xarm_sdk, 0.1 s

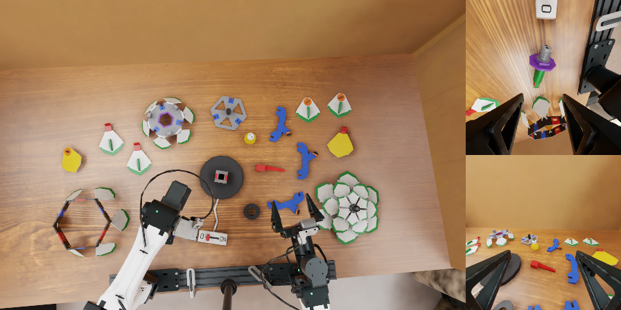R 240 -208 185, 98 18 -2, 18 -98 -7, 96. L 185 174 126, -17 21 -96, -96 19 21, 58. Camera 271 -28 1115, 12 -2 -99, -4 -100 1
right.set_servo_cartesian([239.8, -208.1, 185.1, -108.9, -86.0, -60.8])
right.set_gripper_position(847)
left.set_servo_cartesian([185.3, 174.0, 126.2, 167.9, 9.8, -103.1])
left.set_gripper_position(513)

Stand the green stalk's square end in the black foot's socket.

right.set_servo_cartesian([239.8, -208.1, 185.1, -108.1, -86.0, -61.6])
left.set_servo_cartesian([195.8, 177.4, 106.3, 166.0, 8.5, -118.6])
left.set_gripper_position(516)
